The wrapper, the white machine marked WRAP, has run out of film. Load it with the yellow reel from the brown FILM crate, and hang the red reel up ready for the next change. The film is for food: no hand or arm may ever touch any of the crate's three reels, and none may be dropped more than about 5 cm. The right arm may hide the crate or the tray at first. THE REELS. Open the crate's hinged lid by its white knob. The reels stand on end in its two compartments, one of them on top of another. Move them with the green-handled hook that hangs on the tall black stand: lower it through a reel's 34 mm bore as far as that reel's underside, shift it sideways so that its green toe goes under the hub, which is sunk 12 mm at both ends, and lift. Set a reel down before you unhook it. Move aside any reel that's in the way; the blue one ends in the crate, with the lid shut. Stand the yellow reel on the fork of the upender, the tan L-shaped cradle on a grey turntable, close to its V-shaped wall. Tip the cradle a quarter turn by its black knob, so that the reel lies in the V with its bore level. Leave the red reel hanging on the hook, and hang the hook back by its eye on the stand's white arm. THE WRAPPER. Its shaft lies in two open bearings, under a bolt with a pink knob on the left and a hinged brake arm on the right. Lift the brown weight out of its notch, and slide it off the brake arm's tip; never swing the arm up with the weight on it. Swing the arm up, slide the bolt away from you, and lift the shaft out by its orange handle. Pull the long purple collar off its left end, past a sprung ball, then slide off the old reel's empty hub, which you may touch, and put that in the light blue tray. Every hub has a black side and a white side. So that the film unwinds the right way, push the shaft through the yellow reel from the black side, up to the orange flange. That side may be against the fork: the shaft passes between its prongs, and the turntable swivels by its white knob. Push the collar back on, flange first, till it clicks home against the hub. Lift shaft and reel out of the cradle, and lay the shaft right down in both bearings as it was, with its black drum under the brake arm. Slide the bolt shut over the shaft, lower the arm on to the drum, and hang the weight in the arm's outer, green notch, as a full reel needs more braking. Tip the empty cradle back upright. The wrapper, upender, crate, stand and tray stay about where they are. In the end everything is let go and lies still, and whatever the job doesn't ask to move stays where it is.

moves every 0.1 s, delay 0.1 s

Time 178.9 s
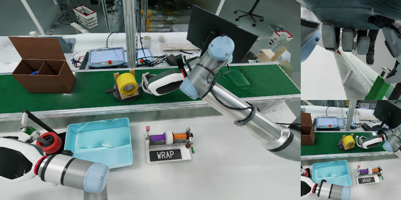C555 R504637380448550570419498441039 L389638301463550578409496460041

R499498501
R499498501
R499498501
hold
hold
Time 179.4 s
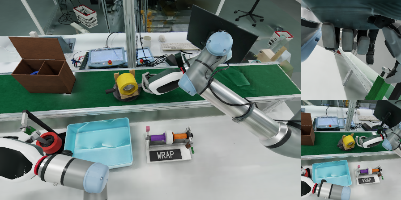C555 R504637380447550569421500439039 L389638301463550578409496460041

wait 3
R497503504
R493507507
R490510511
R488512514
R486513514
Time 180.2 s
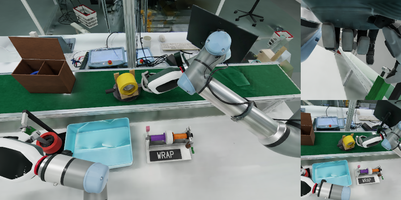C555 R503637383448550569420500440039 L389638301463550578409496460041

R488511511
R490509508
R493506504
R495504502
R497503500499499500468
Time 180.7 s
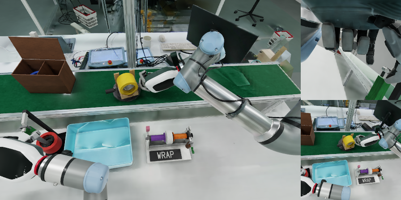C555 R500640386448550569420500440039 L389638301463550578409496460041

R497502499499499500468
R498502499499499500484
R499502498500499500495
R499502498500499500495
R499502498500499500495
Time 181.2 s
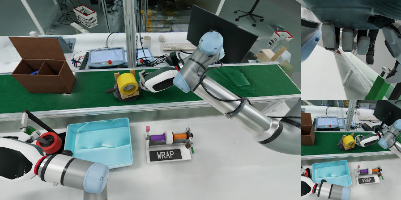C555 R500640386447550569420500439019 L389638301463550578409496460041

R501502493500499500505
R504502487
R506502482
R506502483
R505502481
R504502480
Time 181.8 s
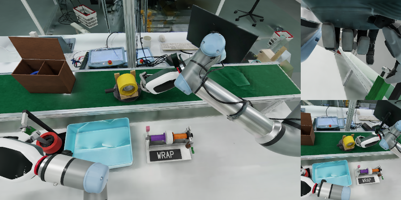C555 R501640383447550568421500439019 L389638301463550578409496460041

R503501477
R502501481
R500501479
R499502478
R497502476
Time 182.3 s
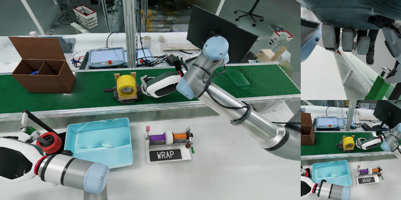C555 R502640378447550569421500439019 L389638301463550578409496460041

R497502480
R496502479
R495501478
R494501476
R495501480
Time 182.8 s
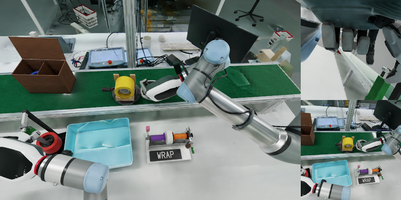C555 R501640372447550569421500439019 L389638301463550578409496460041

R493501479
R492501479
R490501478
R491501481
R490501481
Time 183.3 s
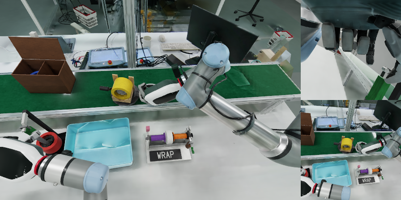C555 R500640367447550569421500439019 L389638301463550578409496460041

R488501481
R487501480
R488501483
R486501484
R484501484
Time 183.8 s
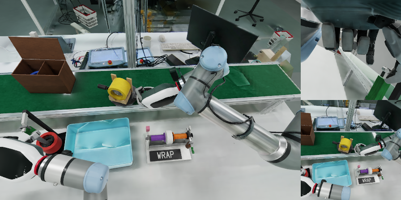C555 R497640362447550569421500439019 L389638301463550578409496460041

R481501483
R484501486
R488501489
R492501492
R495501495
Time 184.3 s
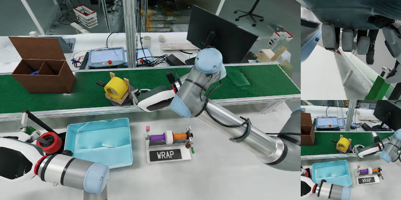C555 R493640358447550569421500439019 L389638301463550578409496460041

R496501496
R497501497500500500530
R497501497500500500530
R498501497500500500520
R498501497500500500506
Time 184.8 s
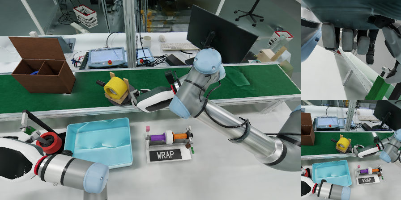C555 R492640358447550569421500439037 L389638301463550578409496460041

R498501498
R499501498
hold
R503498496
R506495493
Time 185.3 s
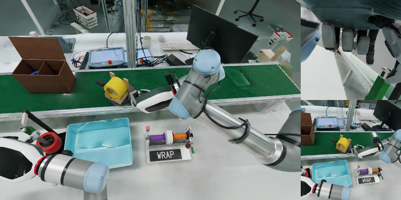C555 R492641357447550569421500439038 L389638301463550578409496460041

R508493491
R510493490
R510493490
R510494491
R510494492
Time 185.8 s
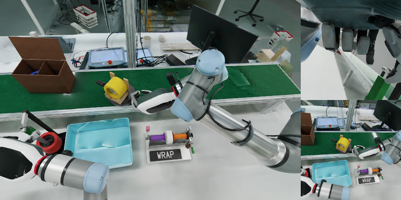C555 R493638354447550569421500439038 L389638301463550578409496460041

R510495493
R510495493
R509495494
R509496495
R508496497
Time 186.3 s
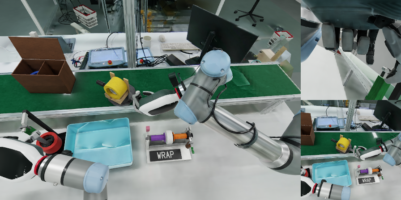C555 R495637351447550569421500439038 L389638301463550578409496460041

R506489499
R505482500
R504484501
R503487502
R502491502
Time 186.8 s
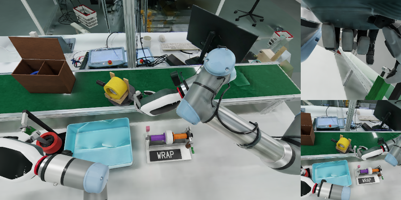C555 R496634350447550569421500439038 L389638301463550578409496460041

R502495502
R502497502
R502498502
R502498502
R502499502
